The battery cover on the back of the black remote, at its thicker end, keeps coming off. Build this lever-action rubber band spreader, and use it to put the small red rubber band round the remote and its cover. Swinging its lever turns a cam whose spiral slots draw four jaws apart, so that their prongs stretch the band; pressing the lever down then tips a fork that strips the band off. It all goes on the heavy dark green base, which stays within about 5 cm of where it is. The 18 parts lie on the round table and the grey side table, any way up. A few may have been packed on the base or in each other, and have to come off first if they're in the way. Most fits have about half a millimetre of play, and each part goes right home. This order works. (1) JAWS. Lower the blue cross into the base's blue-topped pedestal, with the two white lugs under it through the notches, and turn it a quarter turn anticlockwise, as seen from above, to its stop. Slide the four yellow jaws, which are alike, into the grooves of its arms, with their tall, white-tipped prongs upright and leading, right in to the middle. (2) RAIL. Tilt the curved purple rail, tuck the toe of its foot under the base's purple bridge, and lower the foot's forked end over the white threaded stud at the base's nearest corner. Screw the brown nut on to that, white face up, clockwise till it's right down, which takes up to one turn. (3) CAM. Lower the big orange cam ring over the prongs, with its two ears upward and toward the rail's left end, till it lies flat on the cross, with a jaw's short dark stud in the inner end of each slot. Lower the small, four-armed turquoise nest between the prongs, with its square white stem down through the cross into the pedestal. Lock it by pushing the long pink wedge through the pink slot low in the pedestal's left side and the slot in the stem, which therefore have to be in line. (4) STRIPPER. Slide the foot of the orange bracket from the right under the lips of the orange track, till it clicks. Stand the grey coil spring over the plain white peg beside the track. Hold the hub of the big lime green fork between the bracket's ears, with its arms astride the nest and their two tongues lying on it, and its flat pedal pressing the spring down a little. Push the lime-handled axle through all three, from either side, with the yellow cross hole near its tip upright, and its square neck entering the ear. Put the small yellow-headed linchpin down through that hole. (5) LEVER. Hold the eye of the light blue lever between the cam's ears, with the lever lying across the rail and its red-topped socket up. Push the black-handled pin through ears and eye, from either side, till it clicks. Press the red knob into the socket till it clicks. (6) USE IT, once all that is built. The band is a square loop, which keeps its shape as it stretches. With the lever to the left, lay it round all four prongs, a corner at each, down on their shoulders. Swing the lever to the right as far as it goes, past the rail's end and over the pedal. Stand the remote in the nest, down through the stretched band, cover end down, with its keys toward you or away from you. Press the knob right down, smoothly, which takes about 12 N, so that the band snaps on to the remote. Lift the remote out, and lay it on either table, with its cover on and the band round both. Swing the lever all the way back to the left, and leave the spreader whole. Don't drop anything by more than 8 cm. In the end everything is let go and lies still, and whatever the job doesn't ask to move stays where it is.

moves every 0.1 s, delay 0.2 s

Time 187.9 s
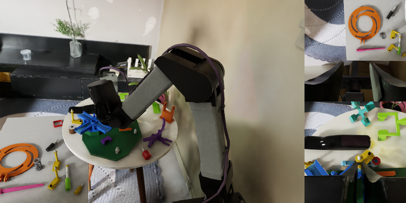C533 R472620420483529594598497519006 L394584368492591541598501518047

R502507497498499497495
R502507497498499497495
R502506498498499497495
R502506498498499497495
R502506498498499498495
R501505498498499498495
R502505498
R502505498
R502505498
R502505498
R502505498
R501505498
R502504497
R503502497
R504502497
R504502497
R503502497
R503502497
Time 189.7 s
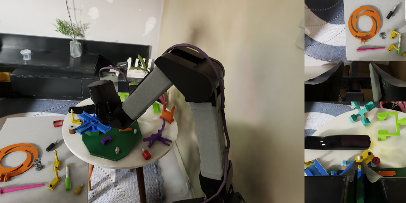C533 R472620420482528594598498519006 L394584368492591541598501518047

R499495500
R499495500
R499495501
R499495501
R498496501
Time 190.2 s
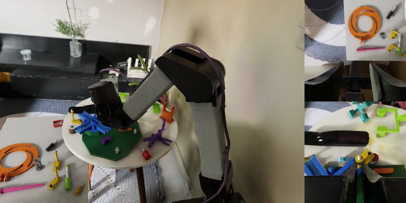C533 R473622419483531594598495520006 L394584368492591541598501518047

R498496501
R498495501
R498496501
R498496501
R498496501
R498496501
R498496501
R497496501
R498496501
R497497500
R497498499
R497499498
R497500498
R497501497
R497502496
R495502494
R494502493
R494503493
R494502493
R494502494
R494502494
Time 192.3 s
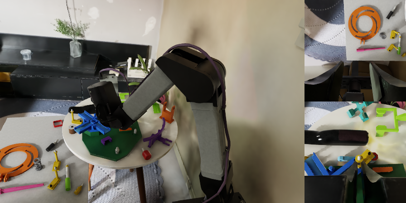C533 R474622418483531594598494519006 L394584368492591541598501518047

R494502494
R495502495
R497503498
R499503500
R499503500
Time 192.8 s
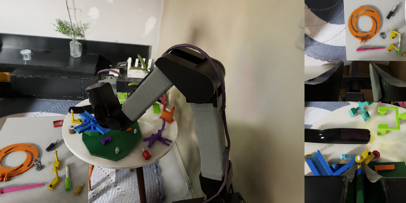C533 R473622417483531594598495519006 L394584368492591541598501518047

R499503500
R499503500
R499503500
R499503500
R499503500
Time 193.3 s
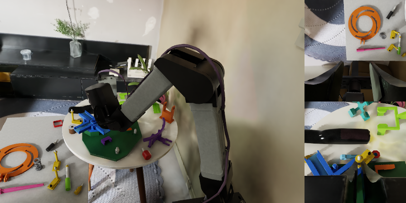C533 R473622417484530594598495518006 L394584368492591541598501518047

R499503500
R499503500
R499503500
R499503500500499499518
R499503500500499499518
R499502500500499499515
R501494503
